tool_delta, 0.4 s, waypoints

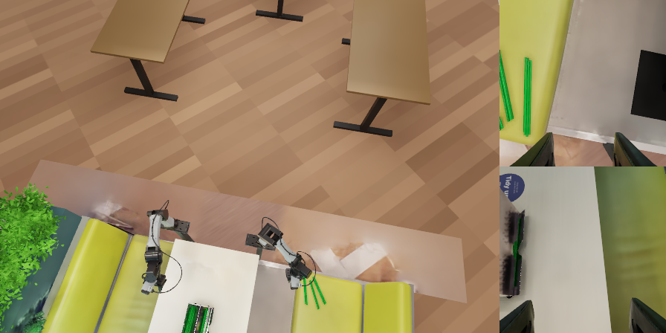R -531 1852 84, -13 72 -68, -97 4 22, 64. L 275 2099 146, -5 87 -49, -100 -6 0, 41. Camera 2421, 0 91 41, 100 0 0

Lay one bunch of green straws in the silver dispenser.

R453564452499482494505 L451407586504504503499
